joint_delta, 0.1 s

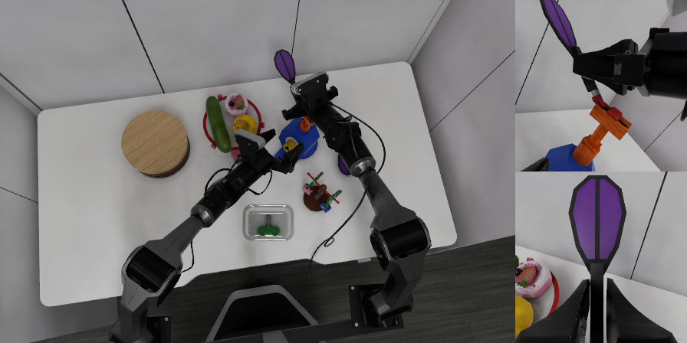R joints 14 110 -89 26 15 -30, 546 -160 252, 81 30 -51, 35 -94 0, 10. L joints -42 117 -80 29 -23 -50, 425 -115 219, 59 -78 -23, -65 -62 44, 89. Camera 65 2 1257, 27 -3 -96, -13 -99 0

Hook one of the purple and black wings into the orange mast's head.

R497496505531499468490 L500500500500500500501
